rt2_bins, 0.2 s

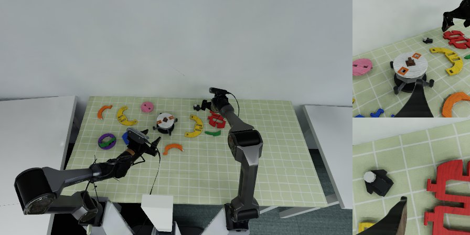R 519 -244 71, 47 -11 -88, -22 -97 0, 99. L 284 69 173, 81 -49 -34, -52 -85 -1, 61. Camera -128 -32 944, 55 0 -83, 3 -100 2

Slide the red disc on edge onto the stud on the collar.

0 134 114 124 128 126 119 0 128 128 128 128 128 128 102
